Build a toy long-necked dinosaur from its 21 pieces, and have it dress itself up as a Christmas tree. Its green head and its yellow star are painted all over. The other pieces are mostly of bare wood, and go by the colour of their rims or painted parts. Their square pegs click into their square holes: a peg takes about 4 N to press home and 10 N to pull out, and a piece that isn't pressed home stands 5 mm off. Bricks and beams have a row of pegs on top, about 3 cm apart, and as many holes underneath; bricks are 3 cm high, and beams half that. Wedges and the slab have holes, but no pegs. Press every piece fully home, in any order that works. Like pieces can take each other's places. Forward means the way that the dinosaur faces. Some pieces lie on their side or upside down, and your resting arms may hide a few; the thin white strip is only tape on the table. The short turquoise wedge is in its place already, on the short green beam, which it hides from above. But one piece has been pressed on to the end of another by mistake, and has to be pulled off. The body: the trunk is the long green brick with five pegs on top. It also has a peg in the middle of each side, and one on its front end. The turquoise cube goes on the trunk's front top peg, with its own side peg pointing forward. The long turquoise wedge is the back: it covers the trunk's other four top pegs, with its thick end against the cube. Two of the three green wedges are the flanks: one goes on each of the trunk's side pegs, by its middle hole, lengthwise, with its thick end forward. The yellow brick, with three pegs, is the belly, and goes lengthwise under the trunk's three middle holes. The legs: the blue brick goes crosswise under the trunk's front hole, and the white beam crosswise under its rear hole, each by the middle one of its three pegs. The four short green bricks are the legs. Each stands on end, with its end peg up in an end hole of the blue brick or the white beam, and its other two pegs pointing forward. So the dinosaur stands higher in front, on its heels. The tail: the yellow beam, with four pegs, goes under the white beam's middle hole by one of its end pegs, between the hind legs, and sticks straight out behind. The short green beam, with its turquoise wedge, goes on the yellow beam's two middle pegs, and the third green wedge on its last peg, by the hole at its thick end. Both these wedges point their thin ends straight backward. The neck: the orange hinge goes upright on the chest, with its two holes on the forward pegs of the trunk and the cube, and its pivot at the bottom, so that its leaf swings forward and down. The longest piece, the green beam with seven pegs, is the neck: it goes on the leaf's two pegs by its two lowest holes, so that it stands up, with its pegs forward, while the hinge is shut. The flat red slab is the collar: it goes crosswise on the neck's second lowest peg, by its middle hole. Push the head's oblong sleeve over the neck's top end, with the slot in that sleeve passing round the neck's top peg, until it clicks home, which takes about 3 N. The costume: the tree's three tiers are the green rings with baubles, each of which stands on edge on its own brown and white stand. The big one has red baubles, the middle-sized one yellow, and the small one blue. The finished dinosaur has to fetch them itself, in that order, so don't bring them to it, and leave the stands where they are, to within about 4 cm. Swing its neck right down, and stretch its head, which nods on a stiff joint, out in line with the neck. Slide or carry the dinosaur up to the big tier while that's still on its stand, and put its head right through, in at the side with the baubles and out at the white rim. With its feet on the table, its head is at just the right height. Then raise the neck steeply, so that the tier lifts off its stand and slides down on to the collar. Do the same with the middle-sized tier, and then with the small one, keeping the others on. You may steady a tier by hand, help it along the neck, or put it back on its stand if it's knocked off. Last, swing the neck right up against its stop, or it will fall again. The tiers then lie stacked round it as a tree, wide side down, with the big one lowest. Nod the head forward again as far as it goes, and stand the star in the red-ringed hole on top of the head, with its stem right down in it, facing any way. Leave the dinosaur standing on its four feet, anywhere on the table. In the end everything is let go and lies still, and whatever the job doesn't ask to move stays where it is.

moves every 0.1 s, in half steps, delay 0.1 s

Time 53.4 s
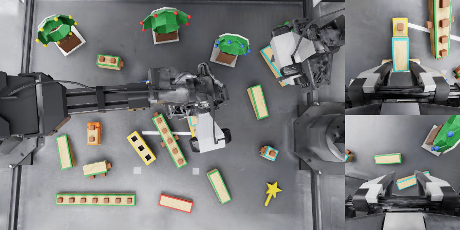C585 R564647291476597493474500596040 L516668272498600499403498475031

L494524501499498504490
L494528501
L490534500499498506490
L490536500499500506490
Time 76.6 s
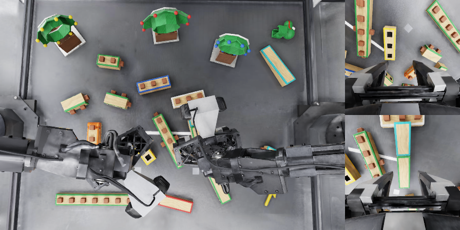C585 R521662253496598521597498525051 L474653239496600499427497432051

R500456555 L542506450501476496500
R499452572 L544506447501476494500
R499464553 L532500458499484494500
R497468552 L534498460499484494500
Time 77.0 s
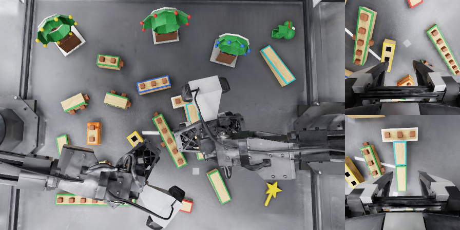C585 R521654264496598521597498524051 L480657230496600500439497421051

R496464556 L542500456501478494500
R495460571 L546502447501476496500
R498470558 L534498458499484496500
R498482527 L537500453499480494500
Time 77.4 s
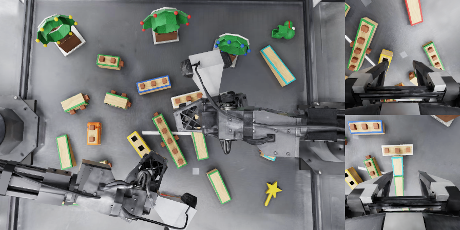C585 R521648274497598521597498525051 L485659223496600500450498414051

R497492505 L547506445501472494500
R495494497 L543504445501476494500
R495494497 L539506444501480494500
R495496497 L534506452499480494500
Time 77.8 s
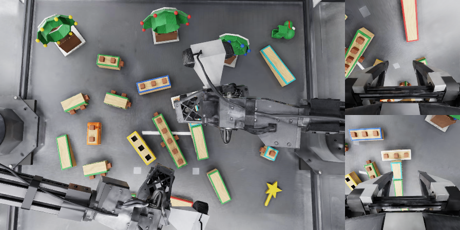C585 R521648275497598521597498524051 L491664214496600500464499407051

R495496497 L531506456499480494500
R498496498 L525496466499486494500
R497498497 L519498475499492494500
L515502482499496494500
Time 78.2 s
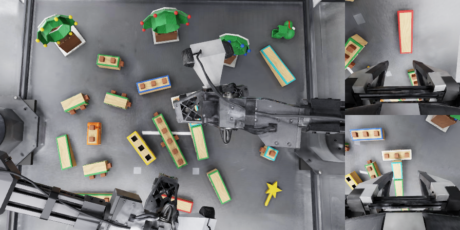C585 R521647275496598521597499524051 L494667209495600500473499404051

L513502485498496492500
L515498484498496492500
L513496487498498492500
L513496485499498494500
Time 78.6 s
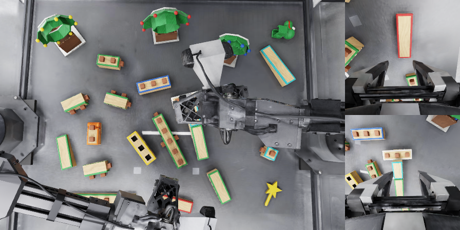C585 R521647275496598521597499525051 L494671208496600500475499403051

L511496485499498494500
L512496487499498494500
L512488487498498492500
L512482489498498492500
